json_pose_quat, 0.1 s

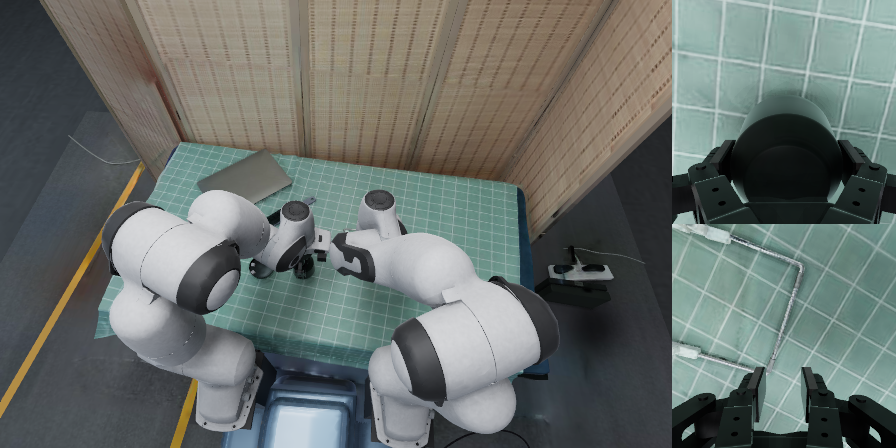R 338 -121 135, -1 0 -100, -93 -36 1, 26. L 336 76 64, 0 0 -100, -100 -1 0, 67. Camera -137 -45 1171, 49 2 -87, 8 -100 2
{"right": {"position": [0.338, -0.121, 0.135], "rotation": [0.002, 0.825, -0.565, -0.003], "gripper": 0.026}, "left": {"position": [0.336, 0.076, 0.064], "rotation": [0.001, 0.711, -0.704, 0.000], "gripper": 0.067}}

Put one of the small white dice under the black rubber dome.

{"right": {"rotation": [0.002, 0.825, -0.565, -0.004]}, "left": {"position": [0.336, 0.076, 0.058], "rotation": [-0.001, 0.711, -0.703, 0.001], "gripper": 0.028}}
